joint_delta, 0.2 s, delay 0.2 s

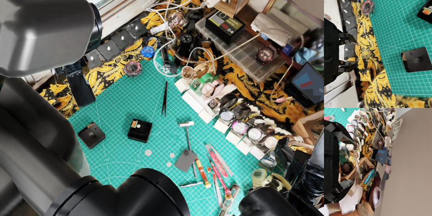R joints 11 -10 -15 -115 7 46 35, 462 -330 153, 79 22 -57, 26 -97 -2, 107. L joints 87 156 26 -122 55 56 5, 265 281 54, 10 27 -96, -92 39 1, 52. Camera -15 -304 1011, 34 31 -89, 67 -75 0

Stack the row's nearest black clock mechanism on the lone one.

L565515660490693623616459
